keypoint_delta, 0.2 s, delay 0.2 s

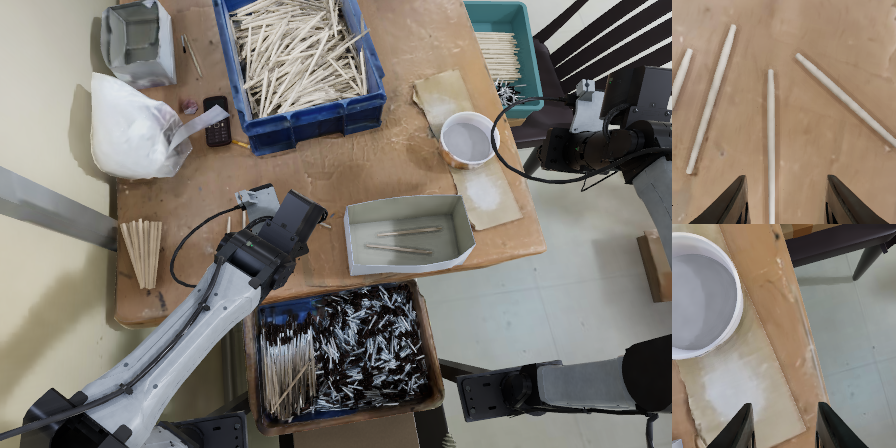R 388 593 317, 5 89 45, 99 1 -11, 31. L -118 664 181, -17 88 44, 93 1 36, 39. Camera 760, 0 96 29, 100 0 0

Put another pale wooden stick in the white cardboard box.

R500500500495500500504500499 L490540498504497505495497502
